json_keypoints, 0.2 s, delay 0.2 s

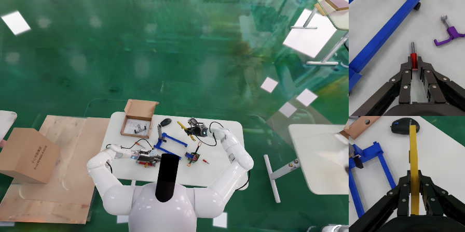R 578 -130 159, 44 48 -76, 65 -75 -10, 12. L 380 60 18, 12 -74 -67, -99 -16 0, 11. Camera -116 -36 1495, 52 0 -85, 3 -100 1
{"right": {"points": [524.8, -187.5, 250.0, 567.5, -117.9, 160.5, 588.2, -142.0, 157.4]}, "left": {"points": [365.6, 148.3, 98.0, 364.2, 57.5, 18.0, 395.0, 62.4, 17.9]}}

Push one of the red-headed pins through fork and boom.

{"right": {"points": [464.4, -168.6, 309.2, 500.5, -78.7, 237.7, 517.7, -88.9, 236.3]}, "left": {"points": [364.0, 149.3, 97.4, 368.0, 59.9, 16.8, 387.8, 63.1, 16.8]}}
